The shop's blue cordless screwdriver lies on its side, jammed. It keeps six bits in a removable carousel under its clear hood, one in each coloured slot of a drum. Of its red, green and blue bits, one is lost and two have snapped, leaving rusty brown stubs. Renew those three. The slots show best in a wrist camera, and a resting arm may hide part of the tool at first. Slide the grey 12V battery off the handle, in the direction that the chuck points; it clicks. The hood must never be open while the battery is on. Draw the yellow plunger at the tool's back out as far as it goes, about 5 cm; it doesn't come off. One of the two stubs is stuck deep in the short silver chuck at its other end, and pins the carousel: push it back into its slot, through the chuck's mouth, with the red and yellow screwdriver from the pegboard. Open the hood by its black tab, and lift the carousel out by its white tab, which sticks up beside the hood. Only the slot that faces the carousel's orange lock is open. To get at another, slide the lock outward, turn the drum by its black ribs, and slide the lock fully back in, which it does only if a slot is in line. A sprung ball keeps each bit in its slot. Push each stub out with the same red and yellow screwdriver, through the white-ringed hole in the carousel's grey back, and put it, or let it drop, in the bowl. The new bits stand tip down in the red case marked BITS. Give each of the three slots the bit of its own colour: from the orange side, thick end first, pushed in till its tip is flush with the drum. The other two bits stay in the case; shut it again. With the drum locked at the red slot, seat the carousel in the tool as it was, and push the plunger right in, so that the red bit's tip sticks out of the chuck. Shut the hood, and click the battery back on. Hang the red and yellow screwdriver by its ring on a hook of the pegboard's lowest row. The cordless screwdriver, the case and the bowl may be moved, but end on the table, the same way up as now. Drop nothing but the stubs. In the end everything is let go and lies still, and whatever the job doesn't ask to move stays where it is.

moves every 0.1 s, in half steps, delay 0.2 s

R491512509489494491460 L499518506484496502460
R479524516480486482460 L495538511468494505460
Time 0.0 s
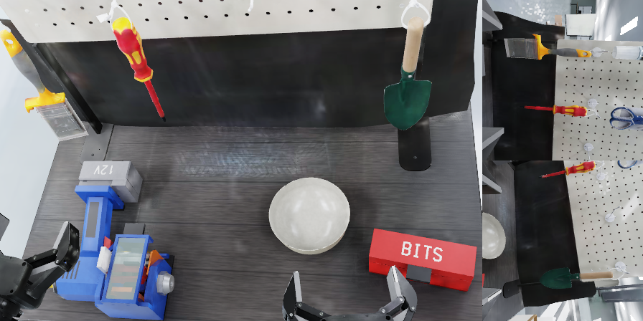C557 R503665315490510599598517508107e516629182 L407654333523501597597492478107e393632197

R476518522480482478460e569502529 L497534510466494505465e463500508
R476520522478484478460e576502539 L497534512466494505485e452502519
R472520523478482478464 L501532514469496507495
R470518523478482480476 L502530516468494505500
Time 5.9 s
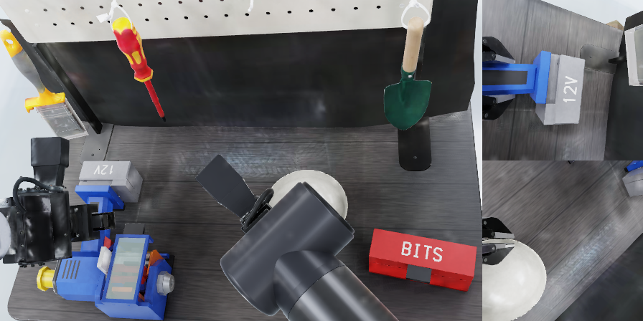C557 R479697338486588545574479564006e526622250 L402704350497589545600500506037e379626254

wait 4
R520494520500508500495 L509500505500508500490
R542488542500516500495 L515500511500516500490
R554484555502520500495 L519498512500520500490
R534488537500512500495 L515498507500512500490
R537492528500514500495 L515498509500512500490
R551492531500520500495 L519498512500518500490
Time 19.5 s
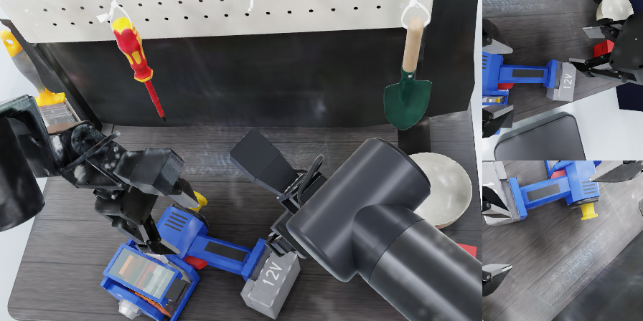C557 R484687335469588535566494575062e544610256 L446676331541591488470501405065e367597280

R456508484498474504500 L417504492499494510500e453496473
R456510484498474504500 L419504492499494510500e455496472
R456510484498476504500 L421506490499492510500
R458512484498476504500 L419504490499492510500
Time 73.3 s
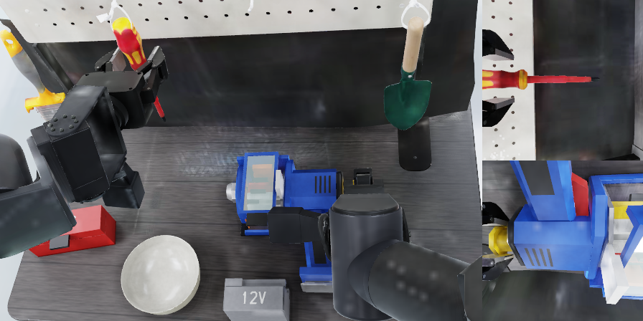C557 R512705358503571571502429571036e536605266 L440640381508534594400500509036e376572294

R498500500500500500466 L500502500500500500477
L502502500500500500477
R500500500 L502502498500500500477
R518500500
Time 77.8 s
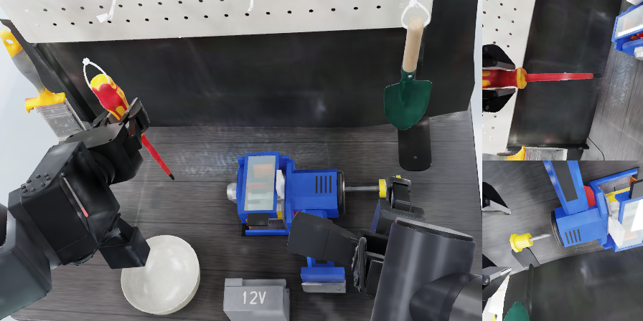C557 R517689341501568574535431563068e559599253 L437647361506544589403525494024e367579289

R440478484509522533500 L479530508489478471490
R438480482507520533500 L479530510489480469490
R438482482508520535500 L477532510489480469490
R438486484508522535460e485540467 L473536511489478471490
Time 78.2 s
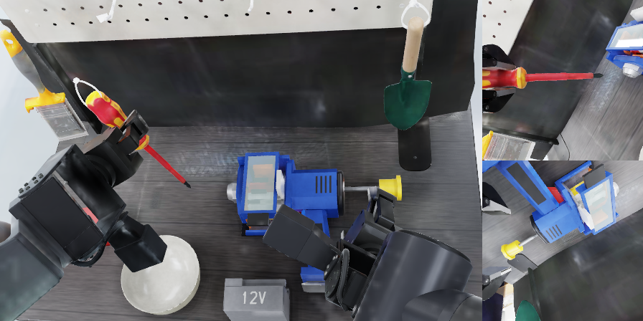C557 R508685337500564577559438551068e559604247 L434655361505552585413544478024e366587285

R440490482507522533460e479544468 L475538511489478471490
R438494480507522533460 L473542511489478471490
R442496482507522533462 L473542511489478471490
R442500482508522535474 L471548511489478471490
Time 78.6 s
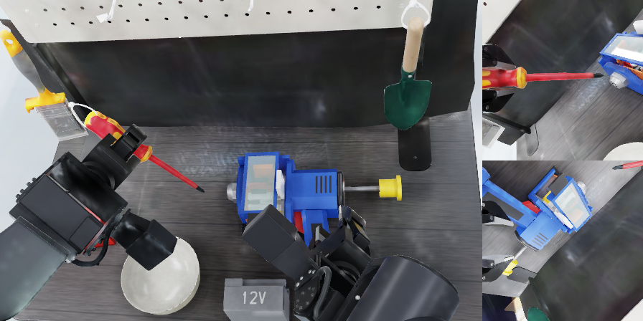C557 R499684333500560580579451537027e556611242 L431664361506559580428559462024e365594281

R446504481507522533490 L471550511489478471490
R446508479507524533500 L469558509487476471490
R446508481507524533500 L469560511487476471490
R448510479505524534500 L471560511487478473490
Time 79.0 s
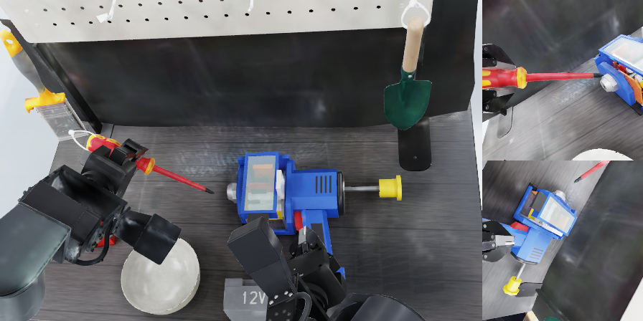C557 R489685329500555584593470520000e550618236 L427676361509566575449568447024e365602276

R452510481507522531500 L471558511489480475490
R467506489504514520500 L477534510494486484490e504526480
R473504491504512516500 L479528510495488486490e506522483
R472496497506514520500 L483532510494486484490
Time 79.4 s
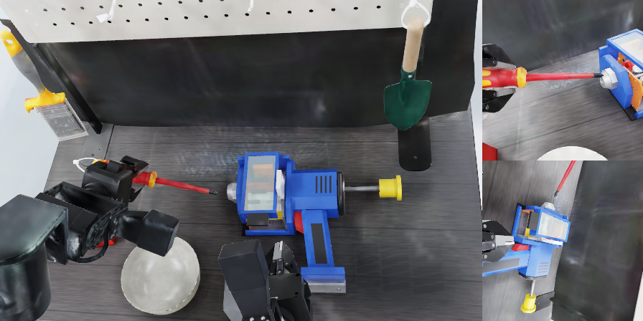C557 R481688324501553585599487506000e543624230 L424688361512570570467570436024e366608272

R469502491504512518500 L477532510495486486490
R477498494504512516500 L483524510497490488490
R486496499503508510500 L483508512500492496490
R492494503 L491506509500496498490
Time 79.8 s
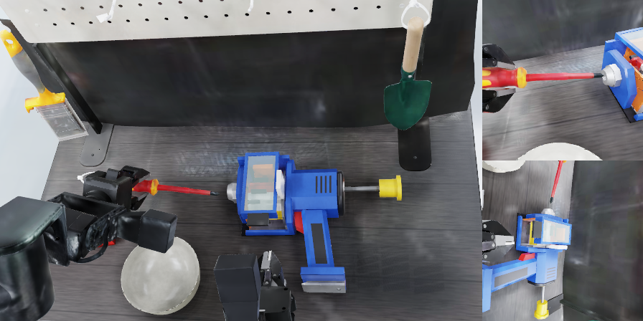C557 R477689323503551586600498497000e539627228 L423695361516572568479570431024e368612269

R495490507 L495508511500498496490
R495490507 L491510509500496496490
R495490507 L491508511
R495490507 L495508509502498496490
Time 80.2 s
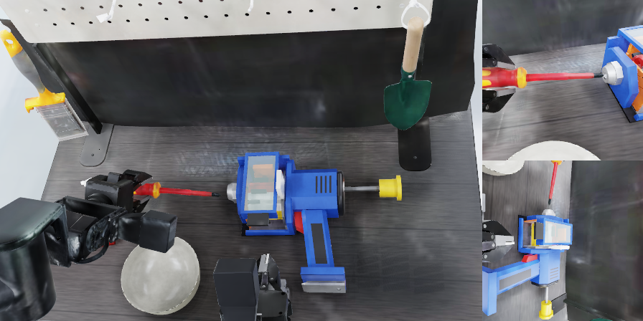C557 R476690322504551586600499497000e537628227 L423698361517572567482569430024e369613269

R494490505 L495508509
R494490505 L489506509500496498490
R494492505 L493500511
R494492505 L489494513
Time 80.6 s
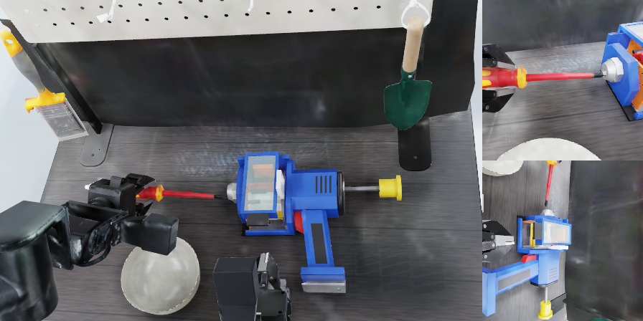C557 R476689323504551586600499496000e537628227 L424701361519572567484569430024e370614268

R494492505 L489494511
R496494504 L489492511
R496494504 L489492511
R498494502 L489494511
R498494502 L489494511
R498496502 L489494511
R498496502 L489492511
R498496502 L489492511
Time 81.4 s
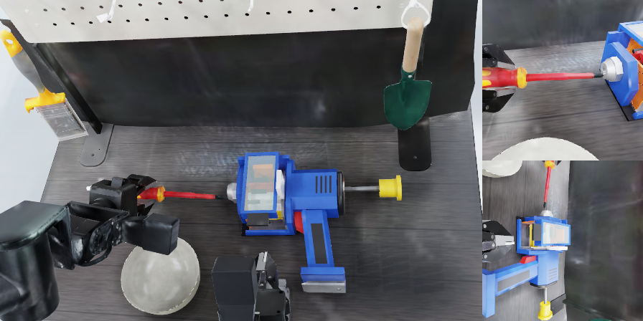C557 R476689323504550586600499496000e537628227 L424701361519572567484570430024e371614269

R498496502 L491494509
R498496502 L491494509
R498496502 L491494509
L491496507
L494498505
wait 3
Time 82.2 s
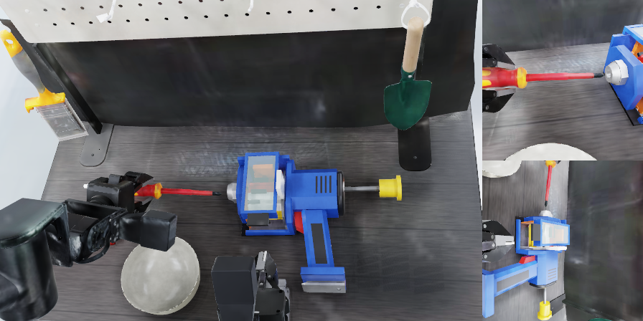C557 R476688323504550587600500496000e537628227 L423700362518572568485570430024e371614269

hold
L504496502500500504490
L508496503503500506490
L518496502503500508490
L516496500501500508490
L518506498500502498490
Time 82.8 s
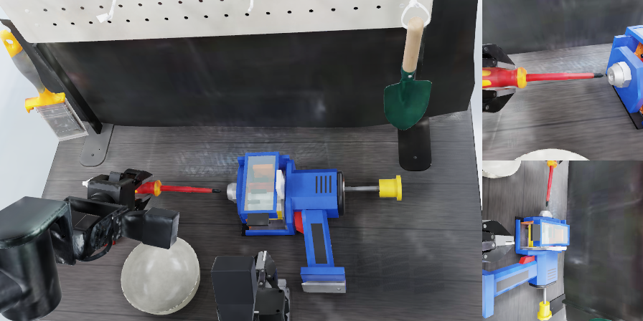C557 R476688323504550587600500496000e537628227 L423699363514571569483570431024e372614269

L518514498499502488490
L514522495496500484490
L514522497498500484490
L526516495499500490490
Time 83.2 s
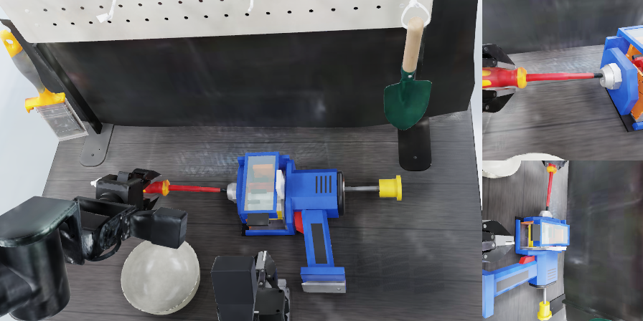C557 R476688323504550587600500496000e537628227 L426701363519571568487571430024e375615270

L538508494499500494490
L542506494
L536504496500500496490
L530504497
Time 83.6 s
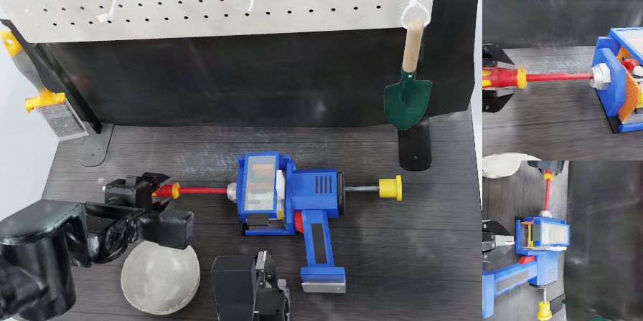C557 R476688323504550587600500496000e537628227 L432703363522570568490571430024e378616269

L516502498
L516500496
L520502496500502498490
L524502496
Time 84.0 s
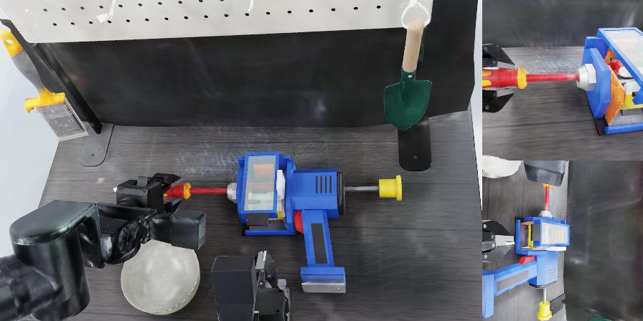C557 R476688323504550587600500496000e537628227 L434704363522570568491571430024e381617269

L524502496500502496490
L524502498
L518500496
L514498497
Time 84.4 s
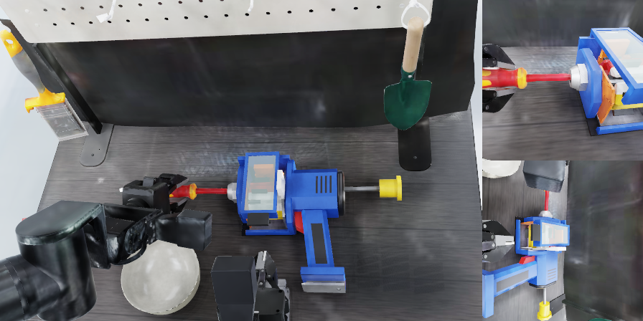C557 R476688323504550587600500496000e537628227 L438704363523569568492571430024e382617270

L510498497
L510500497
L510500497
L510498497
L508498497
L508498497
L508500497
L508500497
L508500497
L508500497
L508500497
L508500497
R494522521 L488498499
R486542540 L468498501
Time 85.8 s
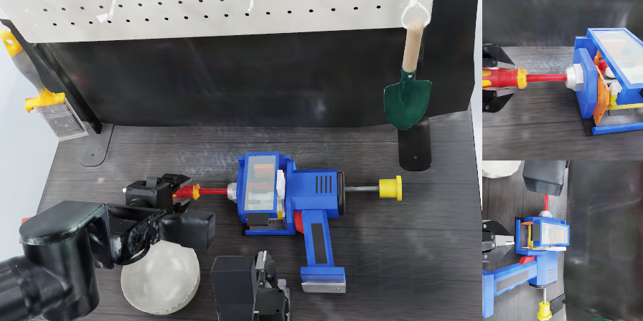C557 R476688323504550587600500496000e535629228 L439704363524569568492571430024e382617270

R485552548 L450500505
R493534533 L460502504
R500518540 L452500503498498504490
R500514556 L436496502
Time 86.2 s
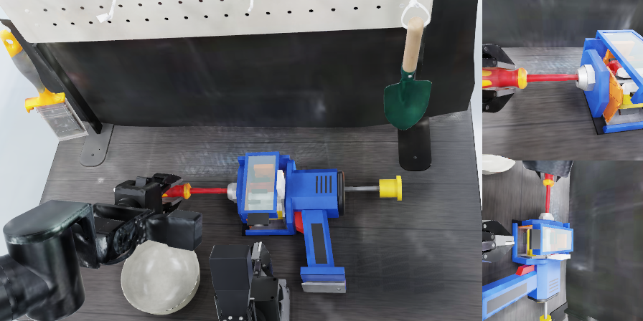C557 R472696330503550587600500496000e528630232 L433704363525569568492571430024e378616269

R501476546 L442464504502498520490
R502440524 L468434503504500536490
R504424522 L504418496511512531490
R503420530 L495424492517518526490
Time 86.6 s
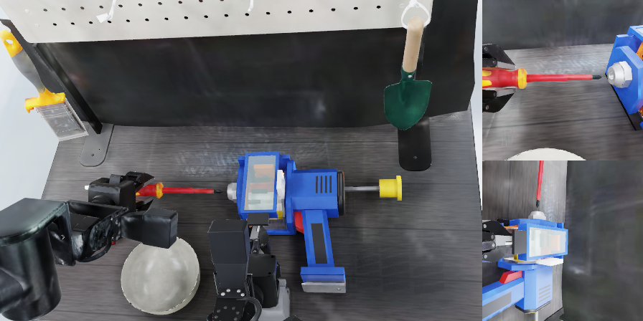C557 R472693338504551586600500496000e526629237 L424697363514572568482570430024e370613269

R504424540 L486442483520522520490
R505428550 L490448481523526514490
R506436560 L486456477523526514490
R507442566 L486456477523526512490
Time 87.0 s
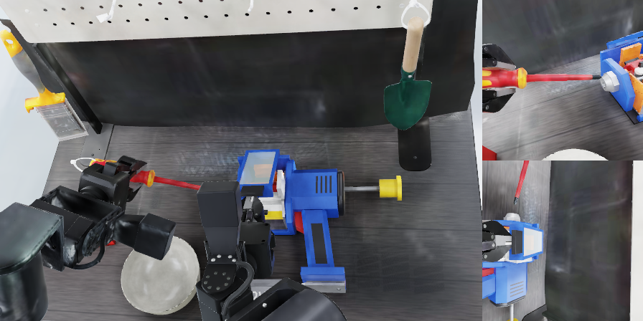C557 R472678345503551586600500496000e530625241 L424683360517563576462575446024e362608269

R505454570 L490456479521526512490
R505464570 L488458481521524512490
R505478548 L491472487515516507490e470488481
R505482546 L486474485513516509490e470488479
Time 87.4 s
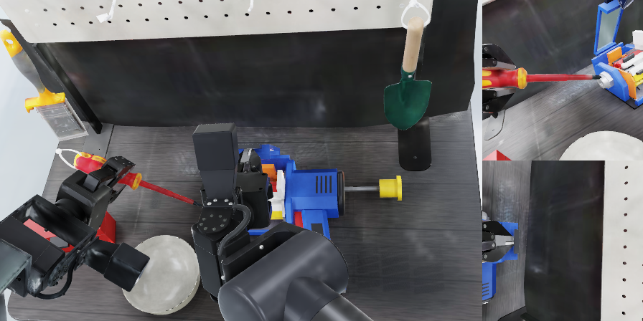C557 R473669358503550586600500496000e529622249 L423674356528551582447579469024e353603266

R503488554 L488462481519522510490
R504488560 L486458479523526512490
R506494556 L486460479523526512490
R504506504496500500530 L486466483519522510490
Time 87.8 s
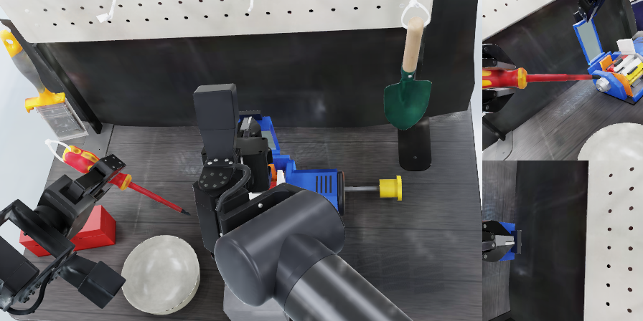C557 R473666368503550587600500496000e526619255 L423666352539541582439578490024e347599263

R505516453494502499530 L489472487517518510490
R505528431492500499523 L491474489517518508490
R509536433480498502506 L488470485519522510490
R518540438468498501500 L486464481523524512490
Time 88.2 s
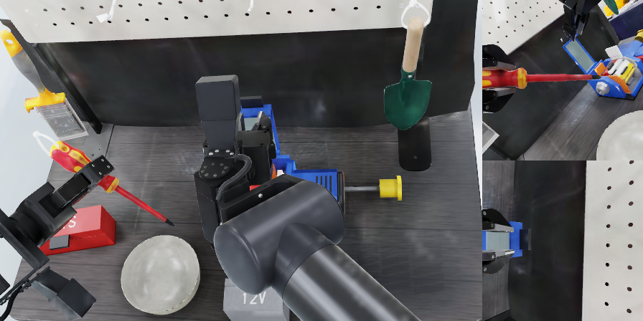C557 R474668364504552585600500495029e526619255 L423660348550533580434574511024e341594260

R525532449466500501500 L486462481523524512490
R526528453466500501500 L488466481523526512490
R528530455466500501500e519486508 L488464481523526512490
R528528457466502501500 L484466483523524512490
